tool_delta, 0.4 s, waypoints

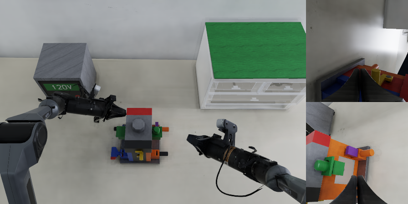R 126 736 298, -65 50 57, 66 74 10, 0. L -110 793 422, 86 51 11, 50 -86 8, 0. Camera 865, 0 86 51, 100 0 0

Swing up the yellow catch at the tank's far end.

R501501500500500500500 L500500508500500500500
